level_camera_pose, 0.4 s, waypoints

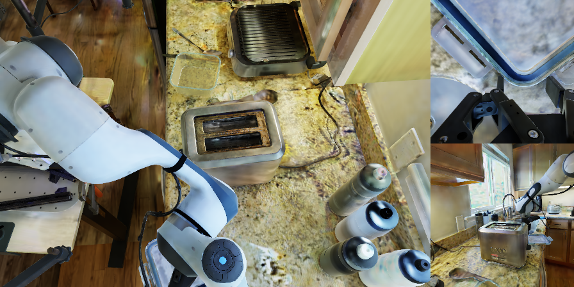R 8 869 61, 0 100 0, 32 0 95, 57. Camera 883, -1 89 46, 100 1 0
R502717265500600500532500595057

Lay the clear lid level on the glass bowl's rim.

R499710266499600495530505595055
